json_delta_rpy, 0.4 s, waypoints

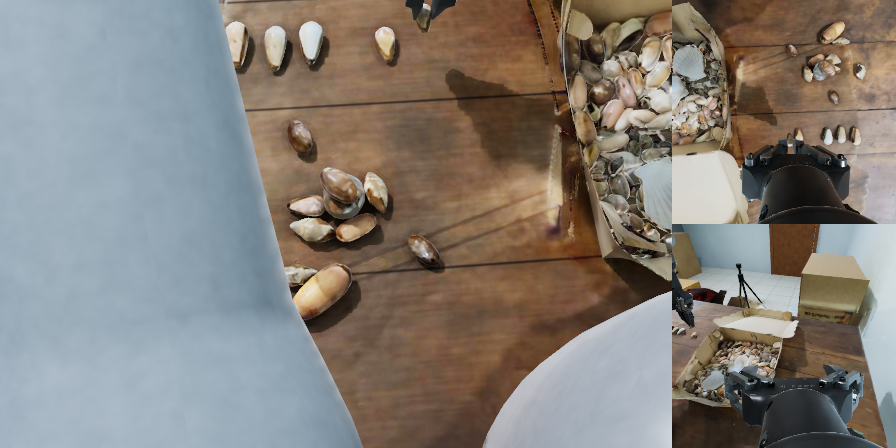R 298 -340 166, 77 20 -60, 27 -96 2, 103. L 446 35 65, -1 0 -100, 6 100 0, 11. Camera 13 200 850, 32 -10 -94, -9 -99 7

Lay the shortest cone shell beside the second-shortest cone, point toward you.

{"left": {"position": {"x": 4.1, "y": -3.6, "z": -43.4}, "rotation": {"roll": -0.2, "pitch": -0.2, "yaw": -0.4}, "grip": 0.05}}
